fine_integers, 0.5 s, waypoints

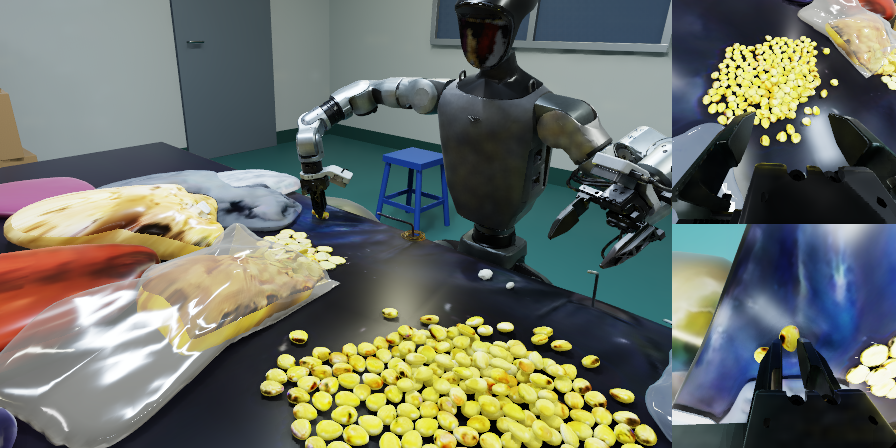R 159 -331 17, -10 13 -99, 81 59 -1, 15. L 217 286 163, 75 -30 -59, -33 -94 5, 82. Camera 847 510 438, -61 -69 -38, -75 66 0
15901,-33083,1658,-13564,-26641,-973,1464,21741,28642,16344,26053,-4093,13108,8180

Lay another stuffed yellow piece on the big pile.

18212,-27140,7095,-9673,-29719,-1621,1199,21739,28633,16359,26048,-4099,13111,8180
